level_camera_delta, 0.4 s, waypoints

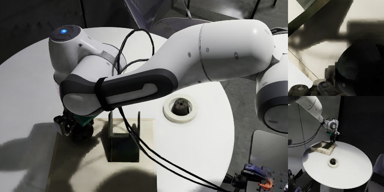R -187 802 532, -4 100 -8, -67 -9 -73, 69. Camera 884, 0 77 64, 100 0 0

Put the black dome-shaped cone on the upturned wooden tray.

R491521498500500503459
